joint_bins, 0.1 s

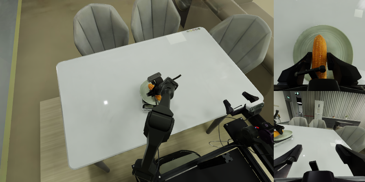R joints -2 -1 2 1 12 -5, 178 -287 162, 99 3 -16, 5 -99 10, 98. L joints -39 113 -83 24 50 -60, 396 82 77, 40 12 -91, 17 -98 -5, 37. Camera -43 339 925, 48 -16 -86, -31 -95 0

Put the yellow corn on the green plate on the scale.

128 128 128 128 128 128 255 128 129 129 129 126 127 78
